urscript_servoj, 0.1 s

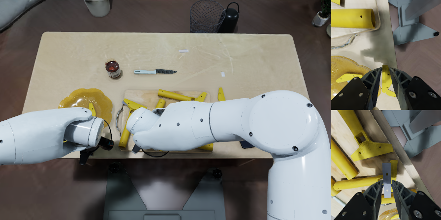R joints 11 -88 -39 -94 -50 -35 28, 373 85 60, 18 11 -98, -85 51 -10, 17. L joints -17 -34 51 -116 -19 45 -46, 320 272 48, 3 17 -99, -99 13 0, 17. Camera 154 11 851, 38 1 -93, 6 -100 2
servoj([0.1996, -1.5418, -0.6846, -1.6376, -0.8739, -0.6157, 0.4901]) # right
rq_move(199) # right
servoj([-0.3046, -0.5912, 0.8860, -2.0161, -0.3292, 0.7829, -0.8024]) # left
rq_move(200) # left

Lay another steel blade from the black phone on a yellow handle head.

servoj([0.1826, -1.5527, -0.6873, -1.6415, -0.8713, -0.5956, 0.5077]) # right
rq_move(213) # right
rq_move(213) # left
